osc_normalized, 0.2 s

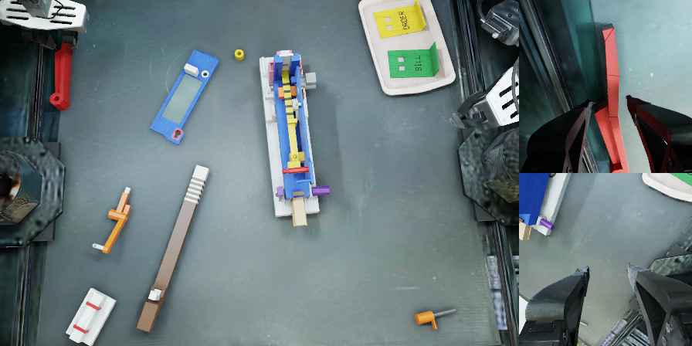R 40 -299 220, 11 41 -91, 50 -81 -31, 35. L 289 380 30, 2 2 -100, -13 -99 -2, 32. Camera -199 8 874, 24 0 -97, -4 -100 -1

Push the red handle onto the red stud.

[0.000, 0.000, 0.000, 0.000, 0.000, 0.000, -0.15, 0.000, 0.004, -0.030, 0.000, 0.000, 0.000, -0.05]
